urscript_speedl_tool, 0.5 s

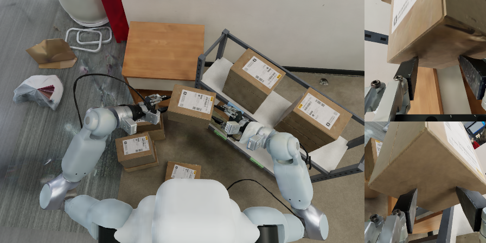R 137 927 381, -72 37 59, 17 -73 66, 47. L -44 923 420, 76 46 46, -14 81 -57, 47. Camera 1519, 1 94 34, 100 -1 0

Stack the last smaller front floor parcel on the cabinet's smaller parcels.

speedl(in_tool([0.098, 0.198, -0.138, -0.13, 0.01, 0.07]), a=5) # right
rq_move(136) # right
speedl(in_tool([0.119, -0.234, -0.034, -0.08, 0.14, 0.09]), a=5) # left
rq_move(139) # left
